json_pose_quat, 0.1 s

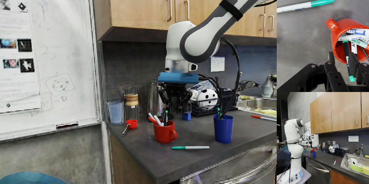R 432 258 141, 18 -1 -98, 63 77 11, 29. Camera -104 641 313, 91 -39 -13, -40 -92 -6
{"arm": {"position": [0.432, 0.258, 0.141], "rotation": [0.086, 0.336, 0.938, 0.026], "gripper": 0.029}}

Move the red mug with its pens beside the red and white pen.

{"arm": {"position": [0.435, 0.254, 0.109], "rotation": [0.080, 0.317, 0.945, 0.027], "gripper": 0.028}}
